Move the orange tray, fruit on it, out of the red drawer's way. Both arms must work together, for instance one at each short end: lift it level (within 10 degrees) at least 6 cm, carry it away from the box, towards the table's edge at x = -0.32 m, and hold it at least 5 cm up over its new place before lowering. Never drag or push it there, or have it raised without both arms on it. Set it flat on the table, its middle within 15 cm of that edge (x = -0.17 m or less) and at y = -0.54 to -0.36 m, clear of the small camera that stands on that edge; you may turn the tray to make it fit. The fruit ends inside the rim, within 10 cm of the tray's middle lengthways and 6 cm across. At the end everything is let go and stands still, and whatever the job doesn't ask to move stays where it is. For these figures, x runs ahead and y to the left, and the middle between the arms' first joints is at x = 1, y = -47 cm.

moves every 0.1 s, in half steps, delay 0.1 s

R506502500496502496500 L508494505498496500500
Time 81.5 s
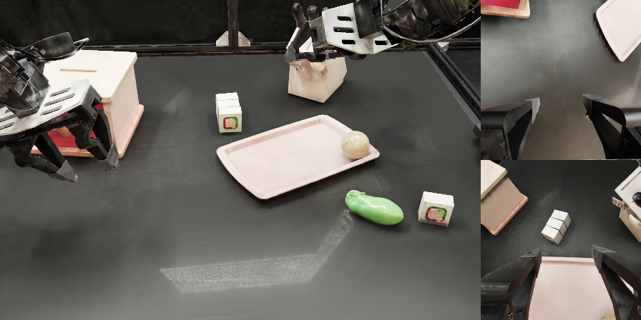C537 R518581425435553555574528561053 L453599378545588516411543517053

R512502501493504491500 L517486509498492500500
R526508502481506481500 L543480521494482502500
R538510505470508474500 L566474526490474501500
R544510505456508473500 L584478534486466501500
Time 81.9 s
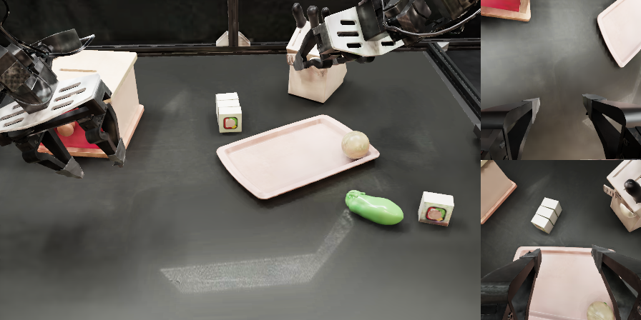C537 R524585425444566551578521559053 L458598381542589518409541507053

R548514505447508476500 L590482538486464499500
R546516503443504484500 L594486536484464499500
R546518501441502490500 L596488538484464499500
R546520501440502500500 L596492538484464499500
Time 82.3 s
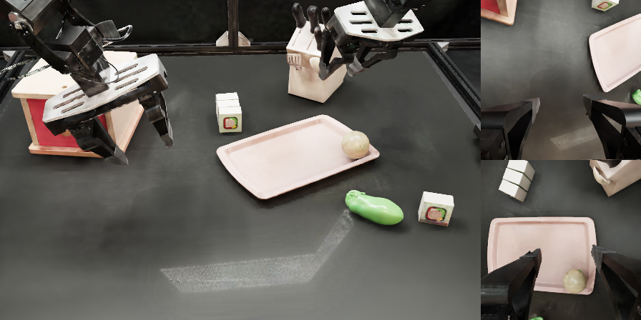C537 R534591426457586527581523554053 L472598388536592519409539483053

R550526499439502506500 L598492539484464499500
R546524499447504512500 L592494538486466499500
R542522501453506517500 L586492536486468497500
R528514500467508518500 L566488526488476495500
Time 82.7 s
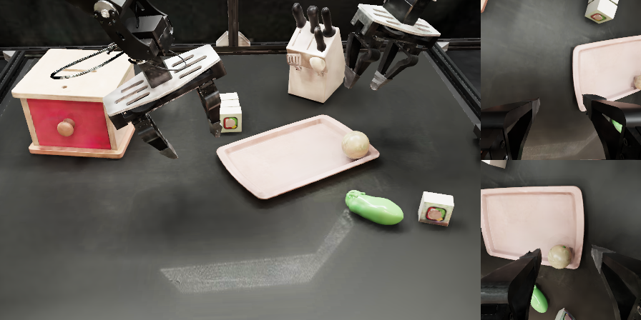C537 R544596426455590498578540548053 L487600395530594518415534461053

R516508501477510514500 L551486517492482495500
R506500500487506509500 L531484510496490496500
R500496502494504504500 L520480501498496494500
R498496504 L516480499498500494500
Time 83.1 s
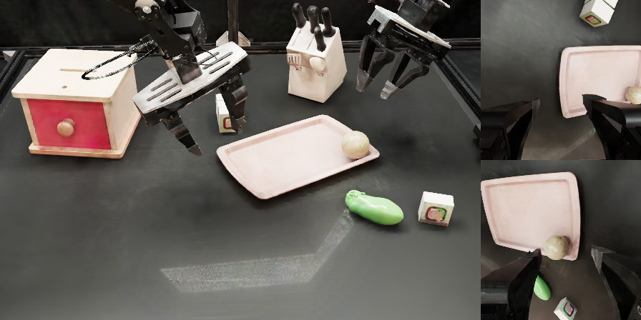C537 R546598425451587490577548542053 L491601398528594517417533454053

R496496504 L514478499498500494500
R496496506 L514478501498500494500
R496496506 L514478501500500494500
R496496506 L510482503
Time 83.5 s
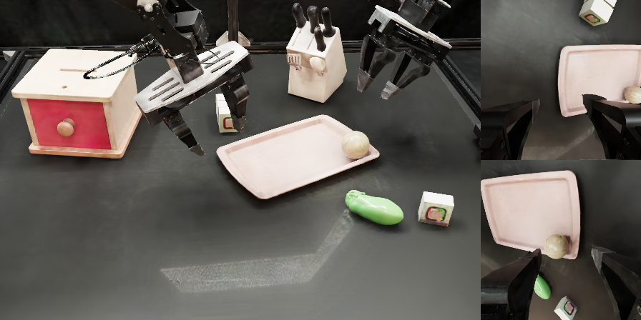C537 R546598425451587490577548542053 L492600398528594517418533453053

R496496504 L506486498
R498498504 L504490500
R496498504 L504492500
L502492500
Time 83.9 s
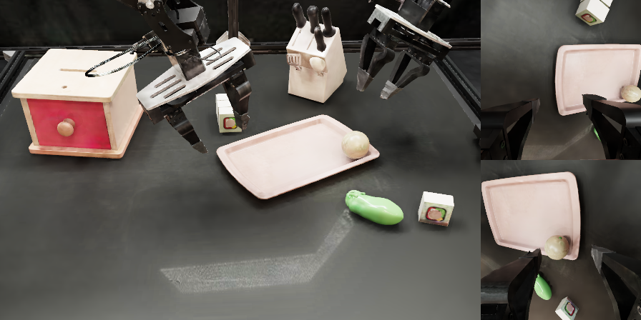C537 R546597426451586490577549541053 L493599398529594517418534453053

hold
hold
hold
hold
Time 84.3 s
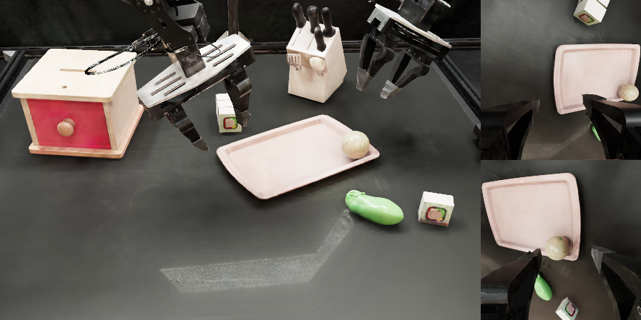C537 R546597426450586490577549541053 L493598398530594517418535454053

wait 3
R498502502506502498500 L500504500
R496510504510506497500 L500510502
R492520505520506493494 L498522506
R490532505527506490494 L497534510
R490546503529504488494 L495550514500500502500
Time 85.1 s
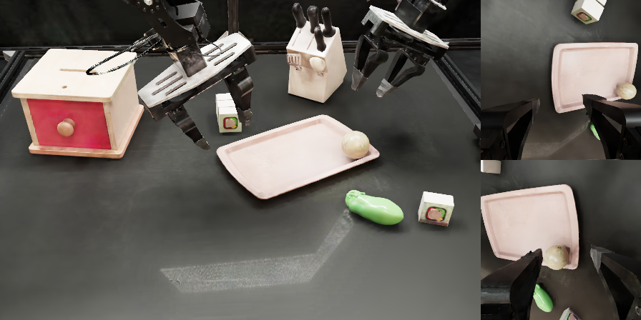C537 R544599428453588502582543539048 L494598398532593517419537454053

R492556501529502488500 L491568515
R492566497519498491495 L495574514500500506495
R493574491513494493500 L499580514500500506495
R497560492506496496494 L497574510500500506493
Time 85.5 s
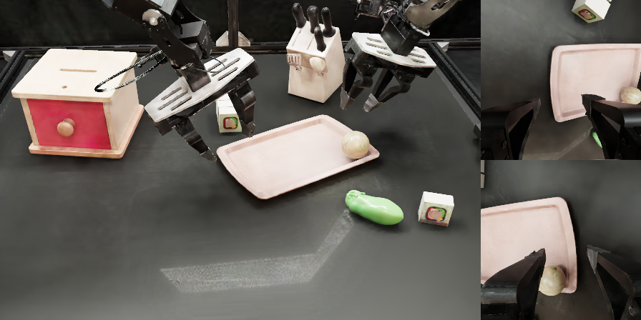C537 R541609429457589515585535539042 L496606400533593517419537455049

R503546490502494496500 L493562508500500506495
R505532490502494496500 L490548505500500506500
R507526490 L488544505499500508500
R507520488 L489538507500500506500
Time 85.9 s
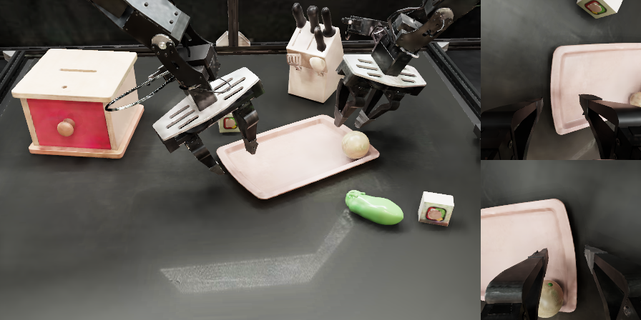C537 R539615429457589515585534540038 L497612401533593517419537455044

R509518491 L490538505500498506500
R511514491 L492534505500498506500
R511512491 L492534503500500506500
R511508493 L492526505
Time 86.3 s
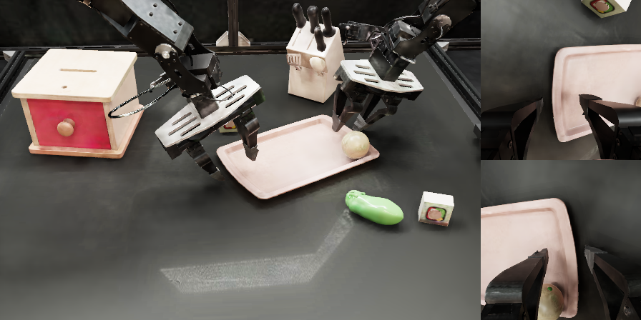C537 R538616429457589515585534541038 L497615401532593516419536455044

R513510491 L492520505
R511508491 L492520503
R513508491 L490520503
R511506493 L490520503
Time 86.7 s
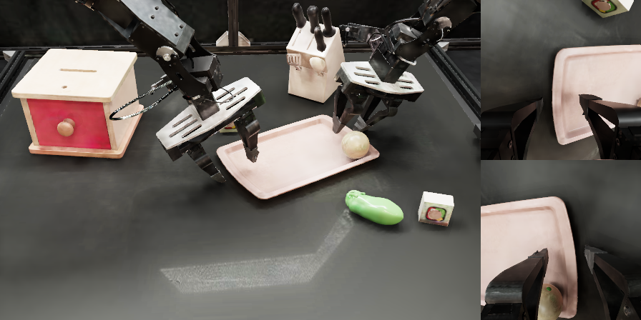C537 R539617428458589515585533542038 L497615401533593516419537454044

R506502496 L492518503
R504502496 L492518503
R504502498 L490518503
R504502498 L490518503
L490518503
L490518503
L490518503
L490518503
L490518503
L490518503
L492516503
L490518503
R500500500500500500493 L496508506500498506491
R500502500500500500493 L501496508500500506491
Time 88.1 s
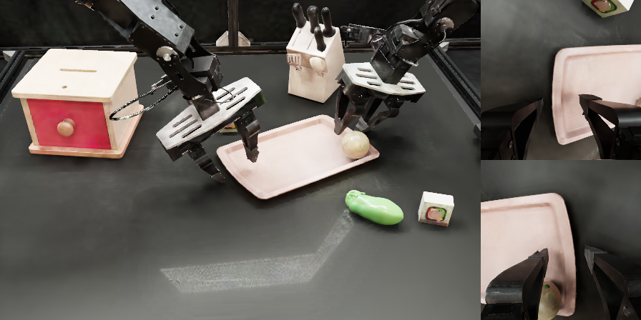C537 R539617428458589515584533542035 L497616401532593516419536455040

R496502498500500500489 L505498508500500504486
R496504498500500502492 L509500509500498500490
R496504500500500502488 L508506505500500500485
R498506500500500502492 L506506500500500500490
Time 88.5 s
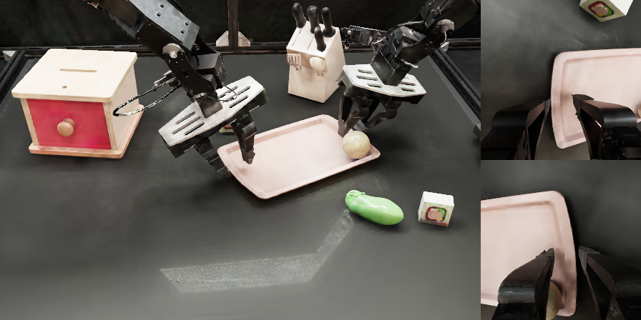C537 R540617427458589515584533542021 L497616403530594517418534454023

R496502502500500502479 L506502500500500498477
R494502500498500502481 L508500505500500498480
R496502500498500500483 L510498507500500496484
R496504500498500500483 L512498505500500496484
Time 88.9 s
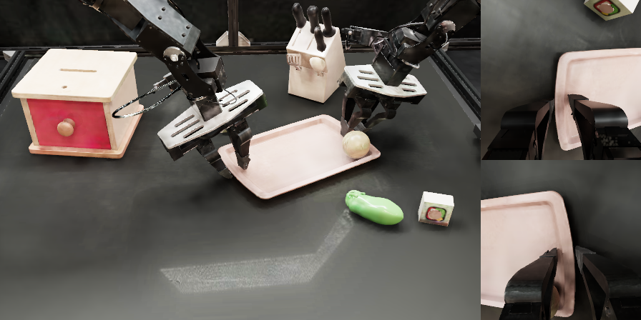C537 R540618428458589515584533543018 L497617402529594516417533454017

R494502500500500500483 L510498505500500496484
R496502500 L510498507
R496502500 L510498507
R496502500 L510498505
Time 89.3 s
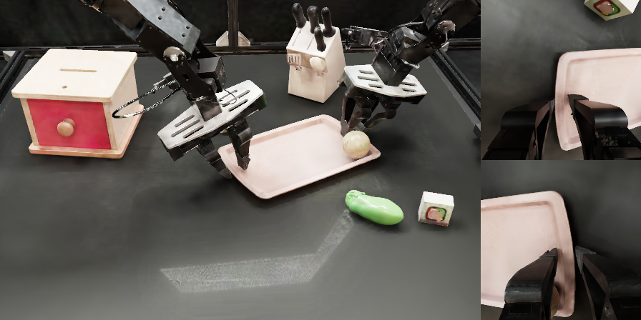C537 R540618428458589515584533543018 L497617402529594516417533454017

R496502500 L510498505
R494502500 L510498505
R496504500 L510498505
R494502500 L510498505
R494502500 L510498505
R496502500 L510498507
R496502500 L510498507
R494502498 L510498507
R494502500 L510498507
R496502500 L510498505
R496502500 L510498505
R496496500 L506492502
R498488500 L504484502
R498470500500502502490 L504466504502498498490
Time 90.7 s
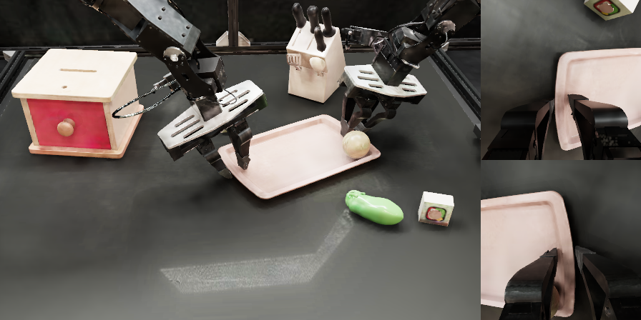C537 R540617427458590515585532542018 L497617402529594516417533455016

R496450502504500504490 L502446504
R492428503504498504490 L500426502
R490416505 L500412500502498498490
R486418499 L498416494
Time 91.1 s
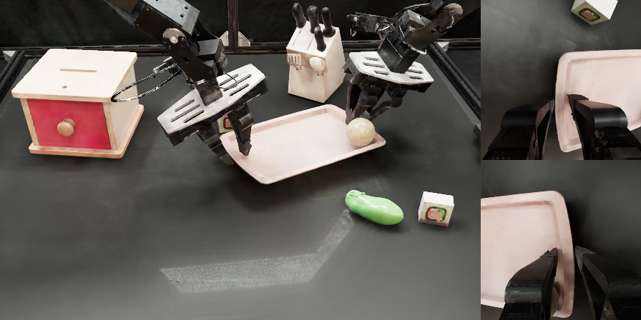C537 R541609427458590515585532542018 L497607403529594518417534456016

R482424493 L495424488
R475442480504500504490 L487440477
R470458470 L482456469498500498490
R459470455504502504490 L471472452498502498490
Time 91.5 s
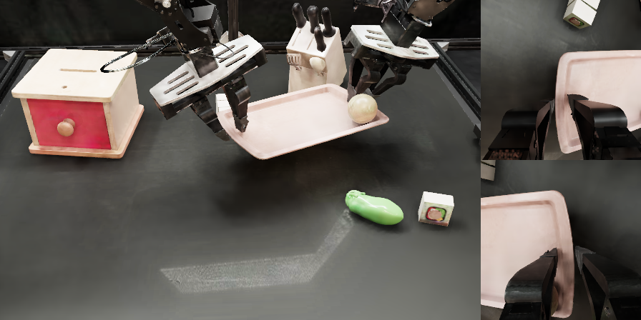C537 R540600423459590516585532541017 L495599400528594519416534457016

R454478445502504504490 L462482443498504498490
R441482428502504504490 L451486427498504498490
R433486417502506504490 L443490420498506496490
R430486407504506504490 L436490410498506496490
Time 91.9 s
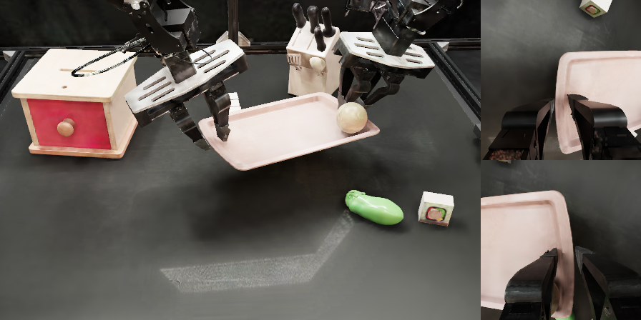C537 R533599411459590518587532538017 L488597389529594517415533459016

R426486401504506504490 L434490405500508496490
R427486399502506504490 L432492401500508498490
R425484399502508504490 L432494405500508498490
R427486399502508504490 L432494407500510498490
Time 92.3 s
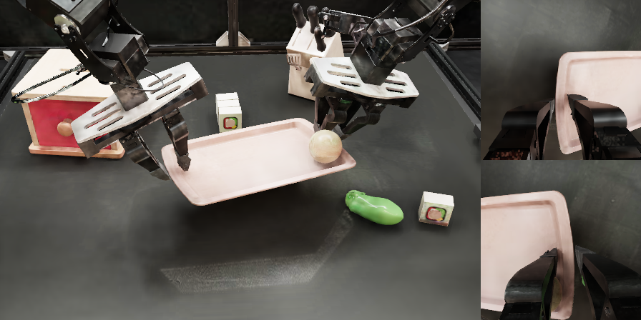C537 R522599392460589520588532535018 L476597372530594516414534462015

R427486399502508504490 L430496407500510498490
R428486403500508504490 L434494409500510498490
R430484405500508504490 L436496412500510500490
R435482418500508504490 L443496424500508500490
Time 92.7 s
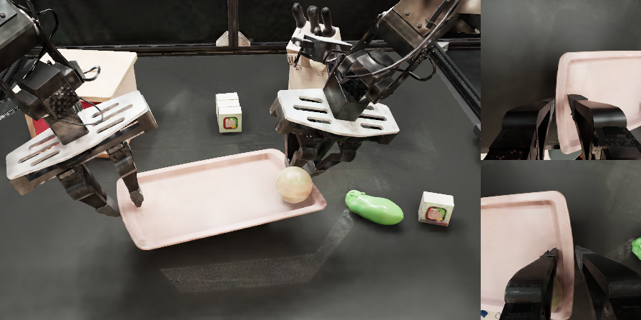C537 R512600373461589522590531531018 L465597355531594514412534466015

R443484426500508504490 L448496432502508498490
R452484445500508504490 L459496447502508498490
R459484455500506504490 L467496458500506498490
R470484474500504504490 L478498470
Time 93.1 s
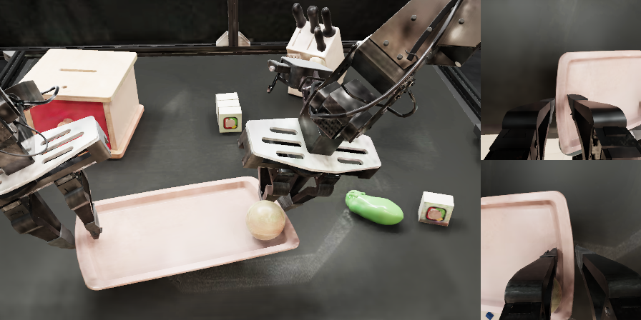C537 R505600361461589524591531528018 L458596345532594513411534469015

R475482482 L483498479
R482482493 L493498489
R486482499 L496498494
R488480501 L498498496
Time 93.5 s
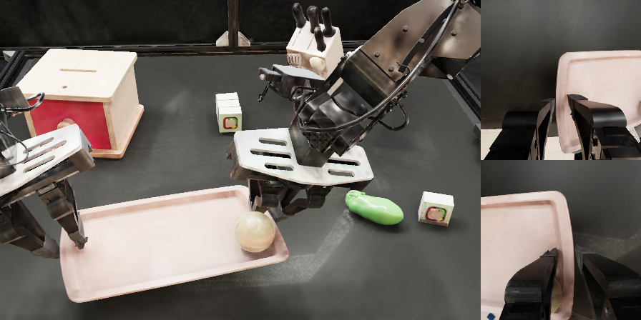C537 R503600359461589525591532528018 L456596343532594512411534470015

R488480501 L498498494
R488480501 L498498496
R488480503 L498498496
R488482503 L498498496
R490486501 L498500496
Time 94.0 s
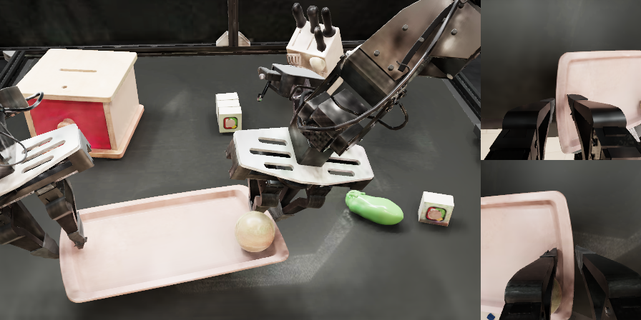C537 R503600359462589525591531528018 L456596343533594513411535470015

R490486503
R492488501
R492490503
R494490504
R494490504
R494492504
R496492502
R496494504
R496494504
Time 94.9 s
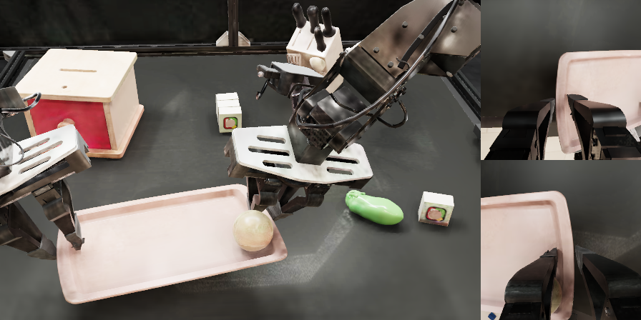C537 R503599359461589525591532528018 L455596342532594512411535470015

R496496504
R496494502
R498496504
R496494504
R496496502
hold
hold
R498498502
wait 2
R500514502 L502516506502502500490
R500528504 L501530508
R502556506502502500490 L505554516504502500490
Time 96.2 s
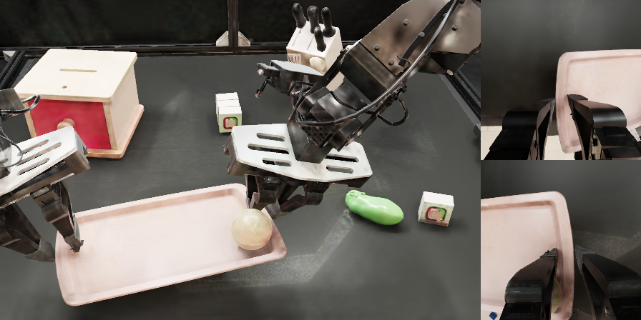C537 R502598358460588524590533528017 L455597341532594511411534470015

R507584509 L506574524508500503490
R507596509506500498490 L510580529508500501490
R510598507506500496490 L510576529508498501490
R512588507506500496490 L510564529508498501490
